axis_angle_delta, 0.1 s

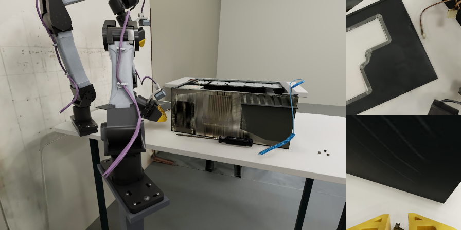R 268 43 40, 67 -52 -52, -60 -80 2, 9. L 272 272 326, 47 0 -88, -2 -100 -1, 93. Camera -134 -599 289, 54 78 -30, 82 -57 0

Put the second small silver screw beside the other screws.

right position: -0.2 0.2 0.8; rotation: 0.94 -0.16 0.29 1.5; gripper: 0.5
left position: 0.0 0.0 0.0
